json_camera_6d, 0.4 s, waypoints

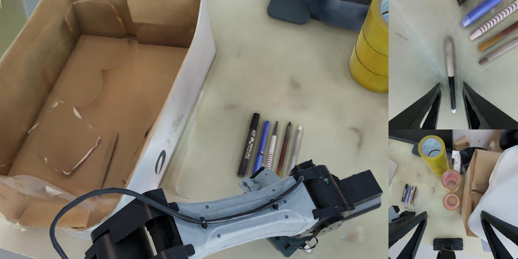R 423 -23 562, 12 -9 99, 99 1 -12, 98. L 159 170 832, -2 30 96, 73 -65 21, 40. Camera 855, -11 -41 -90
{"right": {"position": [0.423, -0.023, 0.562], "rotation": [-0.005, -0.996, -0.094, 0.993, 0.006, -0.116], "gripper": 0.098}, "left": {"position": [0.159, 0.170, 0.832], "rotation": [-0.680, -0.704, 0.205, 0.733, -0.645, 0.214], "gripper": 0.040}}

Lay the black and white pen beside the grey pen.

{"right": {"position": [0.423, -0.023, 0.562], "rotation": [-0.004, -0.996, -0.094, 0.993, 0.007, -0.115], "gripper": 0.098}, "left": {"position": [0.157, 0.167, 0.838], "rotation": [-0.693, -0.696, 0.185, 0.720, -0.660, 0.213], "gripper": 0.040}}
